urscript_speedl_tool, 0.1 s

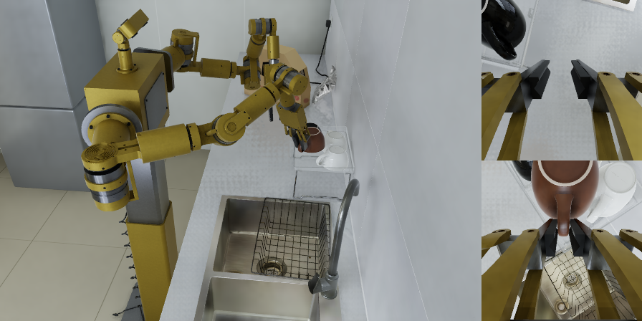R 224 859 1359, 28 90 33, 77 -1 -64, 16. L 150 887 1619, 6 93 -36, -99 0 -16, 31. Camera 1093, 0 56 83, 100 0 0

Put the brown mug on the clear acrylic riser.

speedl(in_tool([-0.043, 0.018, 0.088, -0.01, -0.05, 0.02]), a=5) # right
rq_move(255) # right
speedl(in_tool([0.000, 0.000, 0.000, 0.00, 0.00, 0.00]), a=5) # left
rq_move(163) # left
